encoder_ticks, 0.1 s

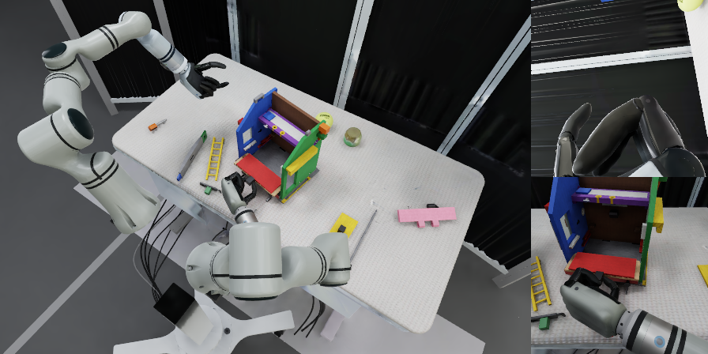R joints 40 -116 -1 -78 -95 58 -123, 320 33 64, 86 -5 -51, 3 100 -5, 17, tips -15 99 106, -32 116 132, -29 87 77, -41 86 60, -60 81 54. L joints -37 -72 -78 -61 -103 68 60, 518 271 235, 87 -49 7, 12 7 -99, 69, tips 22 82 125, 43 139 142, 36 84 80, 48 85 63, 64 81 53. Camera -136 -338 976, 46 31 -83, 57 -82 0
2506,725,2039,1159,963,2712,649,17,-15,99,106,-32,116,132,-29,87,77,-41,86,60,-60,81,54,1632,1225,1161,1353,875,2818,2733,69,22,82,125,43,139,142,36,84,80,48,85,63,64,81,53

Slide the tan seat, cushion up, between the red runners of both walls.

2516,732,2044,1167,962,2710,664,0,-15,98,106,-32,116,132,-29,87,77,-41,86,60,-60,81,54,1632,1225,1161,1353,875,2818,2733,75,21,83,125,43,138,142,36,84,80,48,85,63,64,81,53
